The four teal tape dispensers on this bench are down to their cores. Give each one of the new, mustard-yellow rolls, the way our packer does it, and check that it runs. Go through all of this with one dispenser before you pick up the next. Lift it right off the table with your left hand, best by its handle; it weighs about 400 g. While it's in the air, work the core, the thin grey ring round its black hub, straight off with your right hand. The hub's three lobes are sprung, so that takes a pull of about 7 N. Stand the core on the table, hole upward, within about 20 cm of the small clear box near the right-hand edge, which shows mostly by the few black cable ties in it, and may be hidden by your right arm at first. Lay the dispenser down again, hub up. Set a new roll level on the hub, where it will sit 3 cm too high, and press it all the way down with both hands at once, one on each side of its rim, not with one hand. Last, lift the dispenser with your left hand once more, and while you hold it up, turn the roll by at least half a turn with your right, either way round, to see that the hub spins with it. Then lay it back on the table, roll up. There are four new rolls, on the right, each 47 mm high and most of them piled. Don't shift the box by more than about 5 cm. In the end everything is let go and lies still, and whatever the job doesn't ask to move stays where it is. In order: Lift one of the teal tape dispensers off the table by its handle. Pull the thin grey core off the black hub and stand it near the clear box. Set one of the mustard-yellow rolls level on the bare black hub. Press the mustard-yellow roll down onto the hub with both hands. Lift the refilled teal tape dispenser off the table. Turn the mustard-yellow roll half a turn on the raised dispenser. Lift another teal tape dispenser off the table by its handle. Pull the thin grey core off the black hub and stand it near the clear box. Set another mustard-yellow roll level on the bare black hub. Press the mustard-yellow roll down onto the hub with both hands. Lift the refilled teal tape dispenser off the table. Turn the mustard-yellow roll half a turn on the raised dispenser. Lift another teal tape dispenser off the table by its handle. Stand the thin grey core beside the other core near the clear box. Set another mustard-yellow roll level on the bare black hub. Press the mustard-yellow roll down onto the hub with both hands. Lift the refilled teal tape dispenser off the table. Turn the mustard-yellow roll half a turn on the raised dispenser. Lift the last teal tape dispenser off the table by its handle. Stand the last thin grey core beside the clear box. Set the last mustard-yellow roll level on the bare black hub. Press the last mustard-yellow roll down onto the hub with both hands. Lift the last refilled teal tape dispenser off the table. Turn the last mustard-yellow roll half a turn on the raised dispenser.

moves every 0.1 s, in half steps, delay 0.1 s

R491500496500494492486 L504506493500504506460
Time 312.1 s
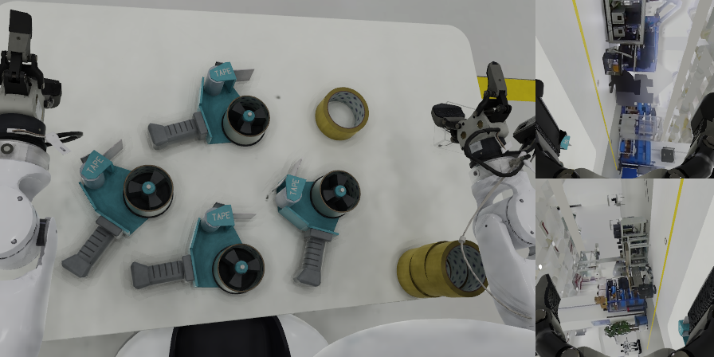C570 R623655343487510599496599490121e642636202 L460651334498511599501401511121e462631192

R482502491500488485487 L508512486501510513460
R459504481498474468492 L515530465501522529463
R443506475497462456500 L521542450499530543482
R437504471497456448500 L524554440497534549493
R436506469496454445500 L529552437499536551500
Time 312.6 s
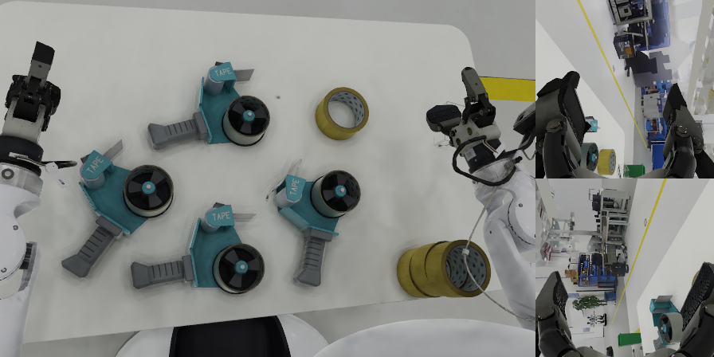C570 R614656339470517594524597491109e650632204 L464655327513509599527404505071e456626188

R436504469498452446500 L527556435499536551500
R435502471498452446500 L527554435499538551500
R437502471498454446500 L525556436499538551500
R435498471500456446500 L525552436501536550500
R435500471500456446500 L525552436501534550500
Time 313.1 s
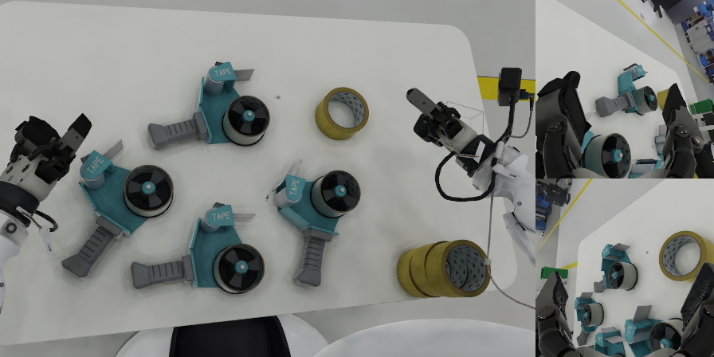C570 R596659330447545572572569510109e665621215 L472668310541522588571431484071e445616184

R435498473499454448500 L527550437501536550500
R437496473499454448500 L529546437501538550500
R436494475501454449500 L529544437501538550500
R434494476501454449500 L529544437501538550500
R434492476501454449500 L529544437501538550500
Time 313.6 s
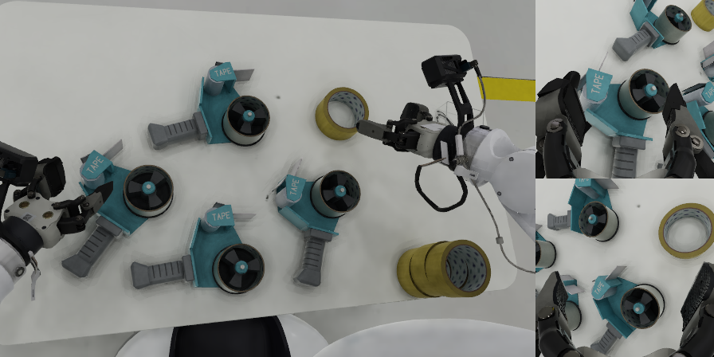C570 R581662321452573548586529542109e666617234 L479681294553544572585470456071e439608183

R431490478501454451500 L530542440502536548500
R431492480500456452500 L530540442502534546500
R445492488500470469500 L522528456500524531500
R461492492501480482500 L516516471500514516500
R484498498501490490500 L507508487500506508500
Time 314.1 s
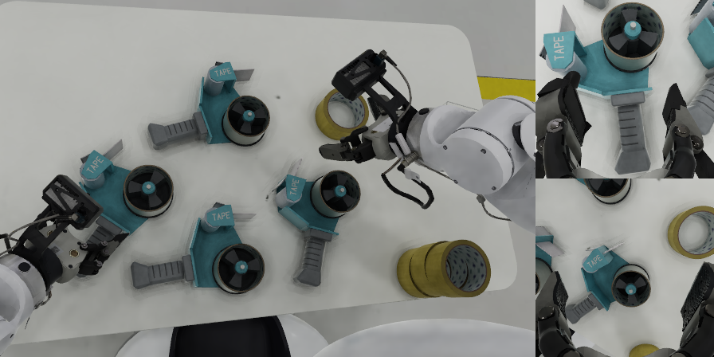C570 R569661316468588534574501568109e657616253 L484689282551561561577499436071e435602183

R492498500e499490512 L506504493
Re505492505
hold
hold
hold
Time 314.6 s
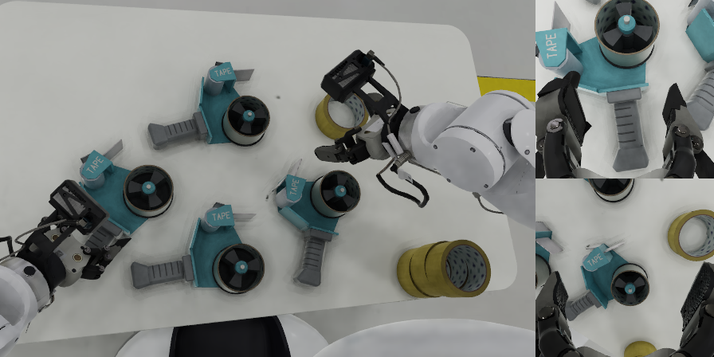C570 R568661316468589534573500569109e656615256 L485690282551562560576500435071e435602183

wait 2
L494512490
L489524480
L481552470
L480572466
Re508482508 L487570480
Re510480511 L493558494
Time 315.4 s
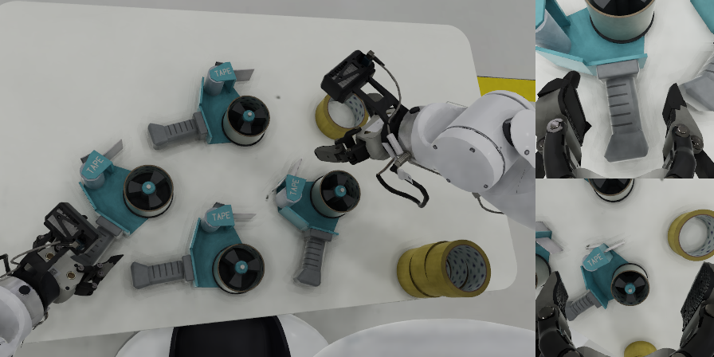C570 R567661315468589534573500569109e656615256 L481702275551562559576500435071e437605183

L499532504
L499516502
L499504504500498500460
L499502502500498500460
L499500502501498498460
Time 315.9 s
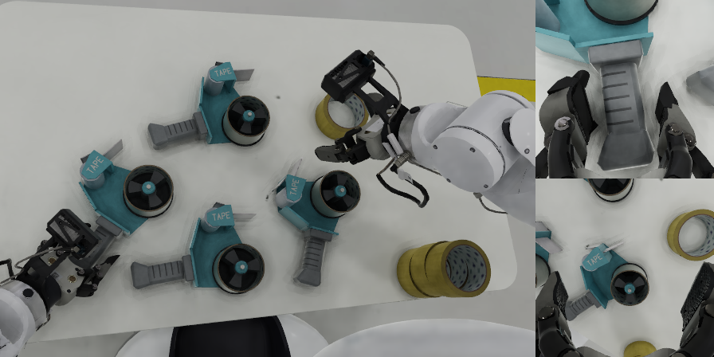C570 R568661316468589534573500569109e657613257 L481706276551562560576500435040e439609184

L499502498500500500461
L499504498500500500465
L499504498498500499465
L499504498498500499465
L499504498
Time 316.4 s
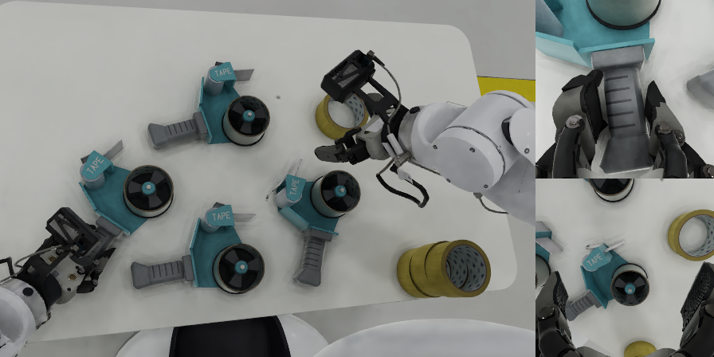C570 R568661316468589534573500569109e656613258 L481706276551561560576500435036e439609184

L499504498
L499504498
L499504498
R484500500 L499494498
R469500500 L499484498
R436502500e457502538 L501458498
R411504501e437504550 L503434505
R421500500 L531418523504504499490
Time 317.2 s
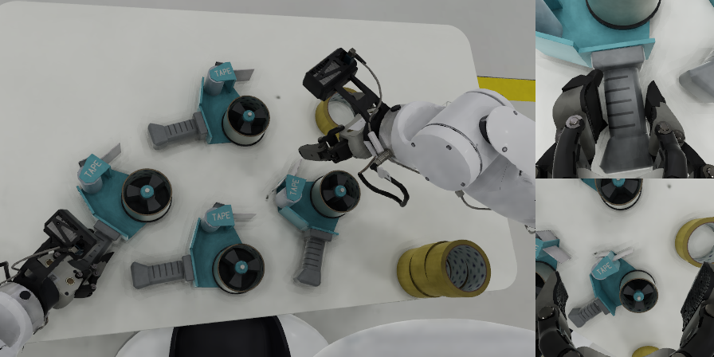C570 R557662316469589534573500568109e651614262 L481700274551563559577499436036e437606183

R444498500 L556418529504506499490
R475500500 L590416542505510497490
R490498499 L607420549505512497490
Re506484510 L623432559507512496490
Re507480512 L627446558505512495490
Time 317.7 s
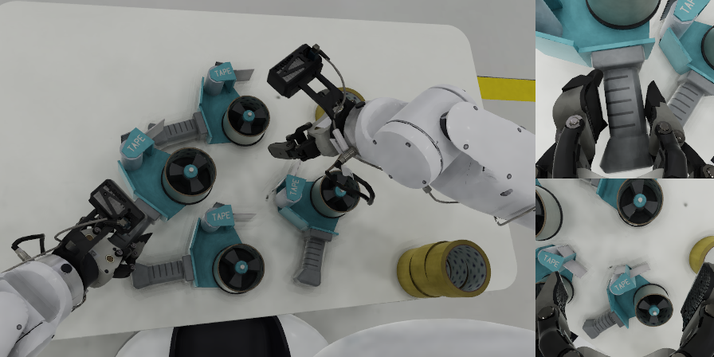C570 R550662315468589533573501569109e643614267 L502685283554564555571499430036e437606186

R503500503 L629464559505512495490
L628474563507512496490
L595484546505508495490
L562486533505506495490
L528490520
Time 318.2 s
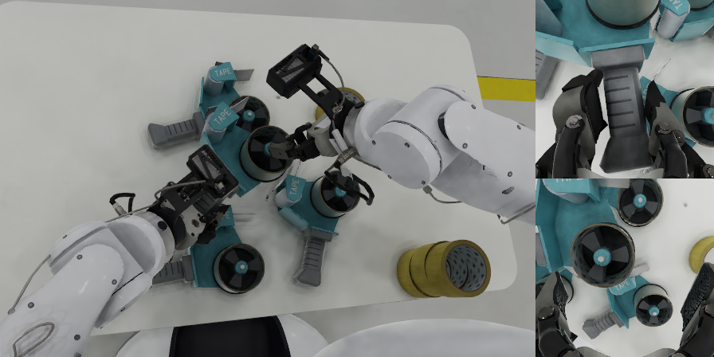C570 R550662316468589534573500569109e644612268 L527682293559563551565499424036e446621195

Re504488507 L513488512
Re505488505 L504490507
L502490507
L502490507
L503492505
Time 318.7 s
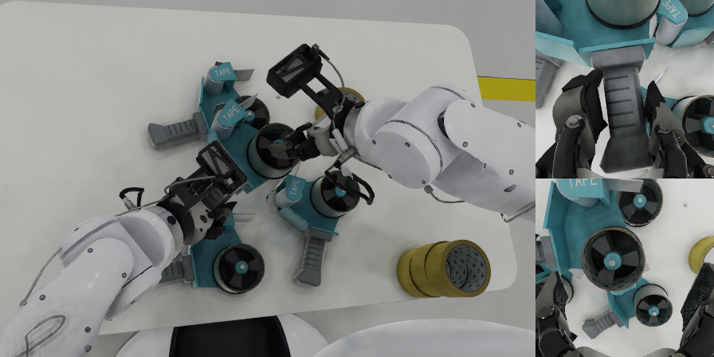C570 R550662316468589534573500569109e644611269 L528682294560562551565499424036e448623197

L503494505
L501494502
L501496502
hold
hold
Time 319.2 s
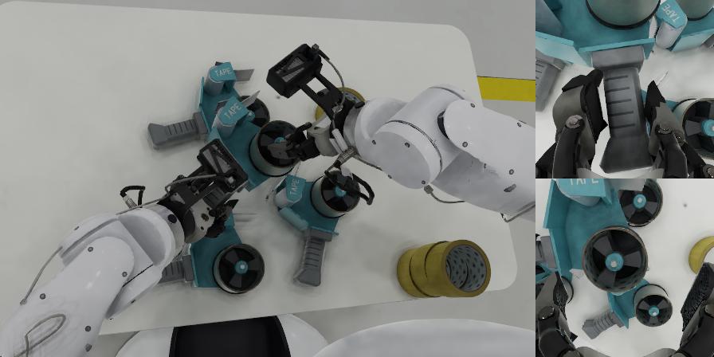C570 R550662316468589534573500569109e644611269 L528681294560562551565500424036e448623197

hold
R497508497
R493516494502500501500
R488536489
R484554481502500501500
R488562482
R491562485
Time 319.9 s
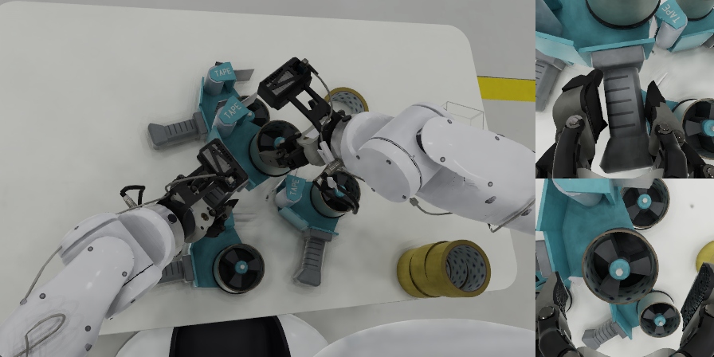C570 R548671314468588536573499568109e643614267 L528681294560562551565500424036e448623197

R497548495
R497534495
R499516498500500500460
R497506497500500500460
R498500499500500500460
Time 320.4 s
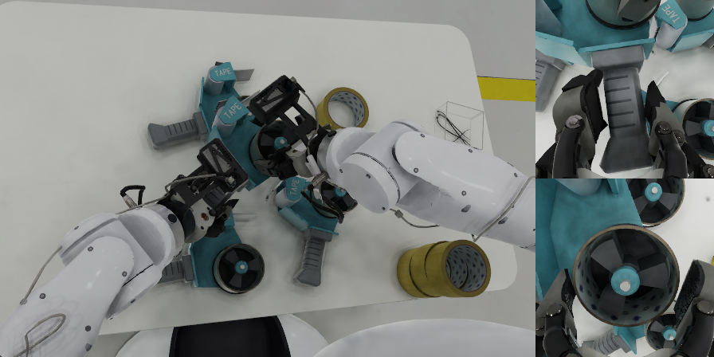C570 R547678313468588536573499568087e642617265 L528681294560562551565500424036e448623197

R498500499500500500460
R498500499500500500460
R498500499500500500460
R500496500491500510490
R500492500480498520490
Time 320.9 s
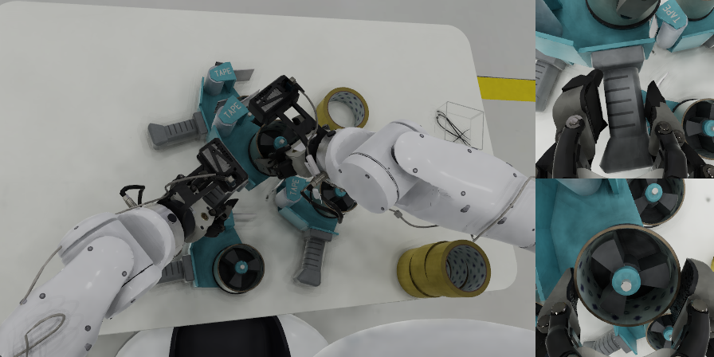C570 R547678313466588533573502568087e642617265 L528681294560562551565500424036e448623197

R502490501495500505490
R502488501516502486490
R499488498525500478490
R497486497525498478490
R496486499505498497490 L499502498
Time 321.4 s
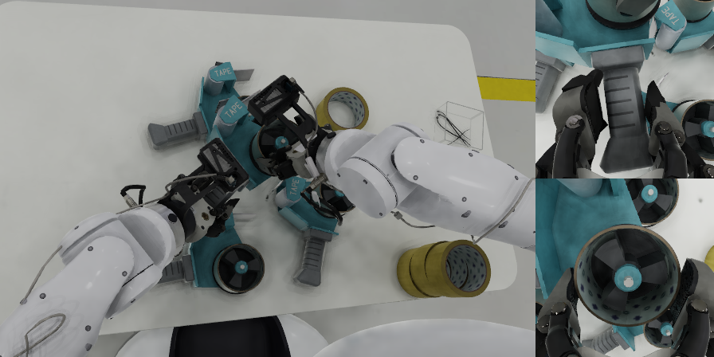C570 R548676313474587542573489567087e642617266 L529680294561561551565500424036e448623197

R496486499483498516490 L497504497
R501486504475500522490 L498504499
R499484504477500523490 L498504499
R499484502498502506490
R498484501518502486490
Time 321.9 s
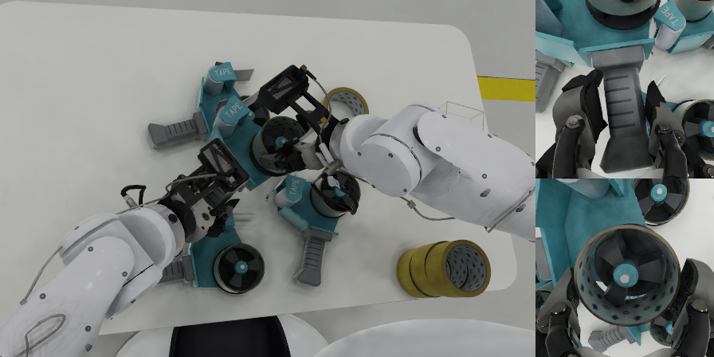C570 R548673313464588531574507567087e643616265 L529680294561561551565500424036e448623197

R494484498524498479490 L498504499
R494482498524498479490 L498504499
R494482498505498497490 L496504499
R494482500485498517490 L496504499
R500482506477500523490
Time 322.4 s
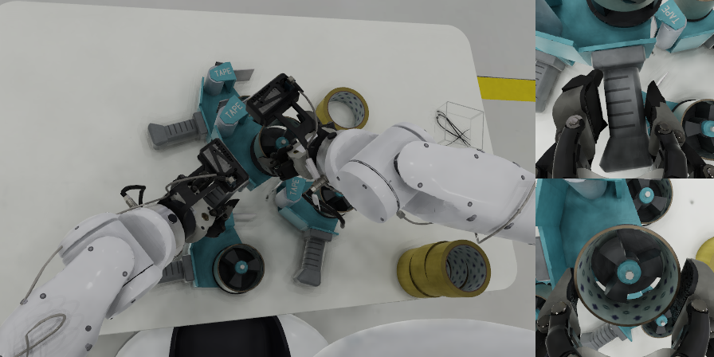C570 R547671312470588537573497568087e641614268 L528681294560561551565500424036e448623197

R500484506477500523490
R499484504498502506490
R502488501518502486490 L504494501
R494474492513498489490 L504494501
R495462495 L504494501
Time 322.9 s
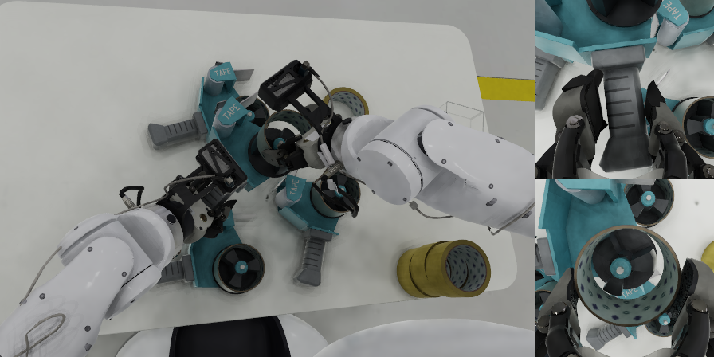C570 R548667313468588536574499568087e643614267 L528681294560562551565500424036e448623197

R498458501 L504496501
R499460502
R499474502
R499488502
hold
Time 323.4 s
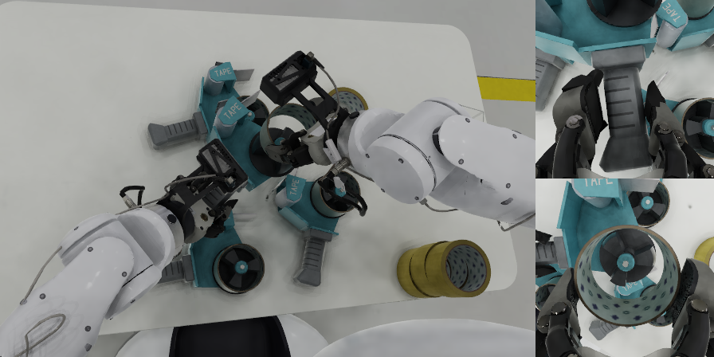C570 R547660313468588536573499568087e644611269 L528681294560562551565500424036e448623197

hold
R512496501
R524496504500502500490
R565510511500508500490 L485500494499498502490
R600522514500512500490 L470502488
R628536517498516499490 L431512472498494501490
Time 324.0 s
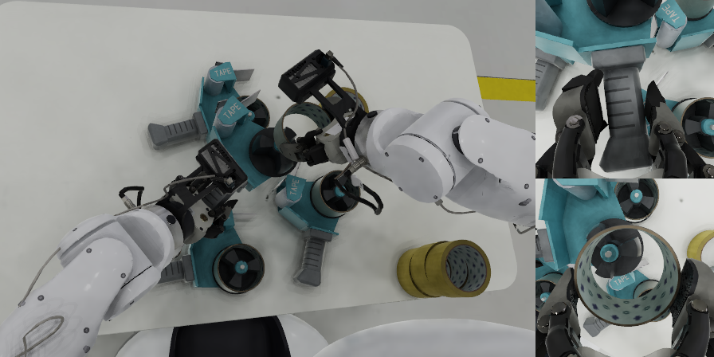C570 R559661315469587538576499565087e652610264 L526681293560561552565500424036e445620195

R636540517498518499490 L401518459497490503490
R639552516499518498490 L381524450497488505490
R635558515499518498490 L378520445497488505490
R629572513497518497490 L374522444495488505490
R626580515499518498490 L374524444495490505490
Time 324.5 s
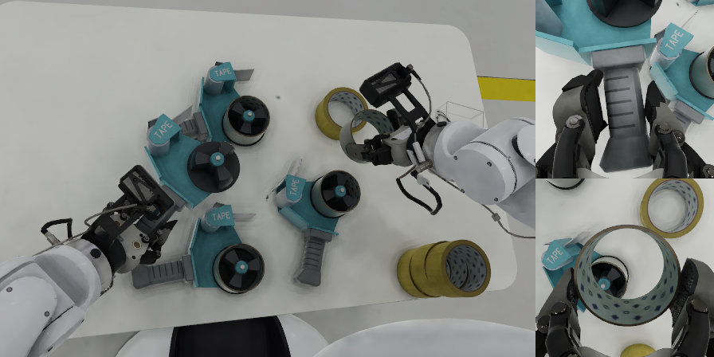C570 R590674320474587541585500553087e669605249 L499683282554562557573499431036e435603187

R623586512498518499490 L374526446496490507490
R624586510496518499490 L379526448496490507490
R606586507497516497490 L411520460495492505490
R587586506499512498490 L441516472495494505490
R548578500498506499490 L473506487
